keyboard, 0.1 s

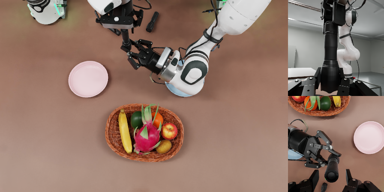R -83 681 492, -1 100 1, -100 -1 5, 58. L -85 779 492, -84 -34 43, 46 0 89, 38. Camera 1050, -2 94 33, 100 2 0

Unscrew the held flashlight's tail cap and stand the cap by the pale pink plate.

R> f1 L> a1 s1 x38
